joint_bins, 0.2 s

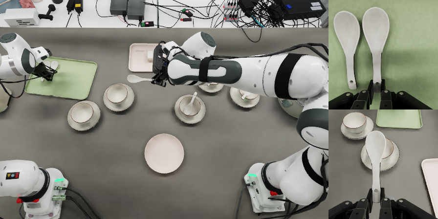R joints 39 16 8 -116 41 152 -73, 441 12 225, 4 54 -84, 100 -6 1, 16. L joints 4 29 6 -120 -5 152 19, 580 634 24, 4 2 -100, -9 -100 -2, 16. Camera -52 2 1039, 39 -4 -92, -3 -100 3

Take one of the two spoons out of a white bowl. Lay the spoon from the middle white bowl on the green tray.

127 128 129 128 127 128 130 1 128 128 128 128 128 128 127 1
